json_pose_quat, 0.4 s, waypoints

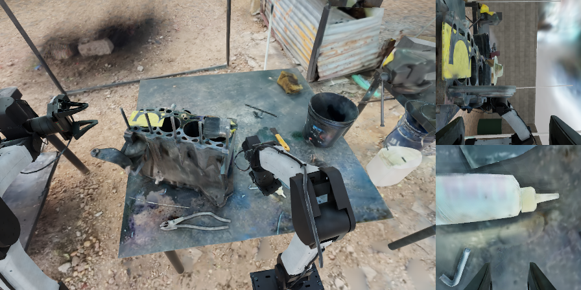R 287 -323 58, 5 -30 -95, -93 -36 7, 28. L 474 231 323, 26 -96 0, 1 0 100, 65. Camera -90 -86 799, 63 -9 -77, -14 -99 0
{"right": {"position": [0.287, -0.323, 0.058], "rotation": [0.114, 0.818, -0.554, 0.105], "gripper": 0.028}, "left": {"position": [0.474, 0.231, 0.323], "rotation": [0.701, 0.700, 0.097, 0.091], "gripper": 0.065}}

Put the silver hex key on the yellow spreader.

{"right": {"position": [0.298, -0.317, 0.068], "rotation": [0.027, 0.963, -0.263, 0.056], "gripper": 0.027}, "left": {"position": [0.474, 0.231, 0.324]}}
